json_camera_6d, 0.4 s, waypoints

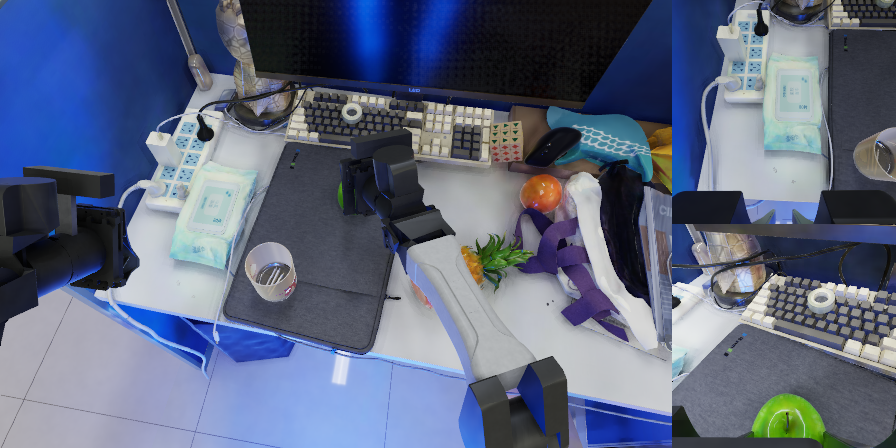R 45 -62 806, -31 -46 83, 95 -22 23, 56. L -295 57 612, 12 -20 97, 99 12 -10, 14. Camera 763, -2 -48 -88
{"right": {"position": [0.045, -0.062, 0.806], "rotation": [-0.076, -0.858, -0.508, 0.948, -0.221, 0.231], "gripper": 0.056}, "left": {"position": [-0.295, 0.057, 0.612], "rotation": [0.092, -0.973, -0.213, 0.988, 0.115, -0.100], "gripper": 0.014}}

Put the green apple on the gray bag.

{"right": {"position": [0.047, -0.063, 0.807], "rotation": [-0.070, -0.854, -0.515, 0.950, -0.215, 0.226], "gripper": 0.016}, "left": {"position": [-0.295, 0.057, 0.612], "rotation": [0.092, -0.973, -0.213, 0.988, 0.115, -0.100], "gripper": 0.014}}
